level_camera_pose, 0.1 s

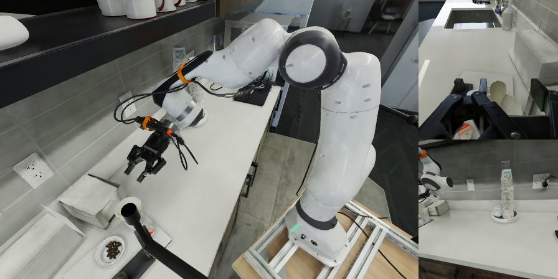R -251 523 394, -47 31 -82, -87 0 50, 51. Camera 758, 0 67 74, 100 0 0
R437631349453531418413500550051

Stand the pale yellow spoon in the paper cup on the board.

done
